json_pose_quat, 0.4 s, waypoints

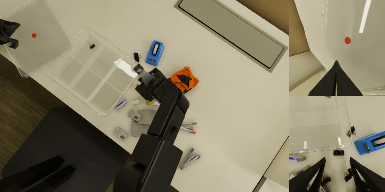R 560 -140 49, 9 55 -83, 99 -11 4, 63. L 431 411 53, 70 0 -71, -71 0 -70, 0. Camera 432 -232 832, 10 7 -99, 60 -80 0
{"right": {"position": [0.560, -0.140, 0.049], "rotation": [0.181, -0.708, -0.643, -0.231], "gripper": 0.063}, "left": {"position": [0.431, 0.411, 0.053], "rotation": [0.271, -0.653, 0.655, -0.266], "gripper": 0.000}}

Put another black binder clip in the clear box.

{"right": {"position": [0.567, -0.126, 0.017], "rotation": [0.177, -0.714, -0.637, -0.228], "gripper": 0.064}, "left": {"rotation": [0.270, -0.654, 0.654, -0.267]}}
